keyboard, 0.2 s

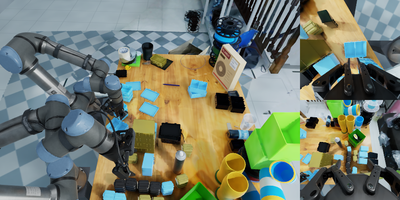R -59 730 305, 48 88 -2, -2 -1 -100, 88. L -187 1018 722, 0 100 0, -82 0 58, 24. Camera 1159, 0 77 64, 100 0 0

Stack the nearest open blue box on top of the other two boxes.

L> a13 f7 x1
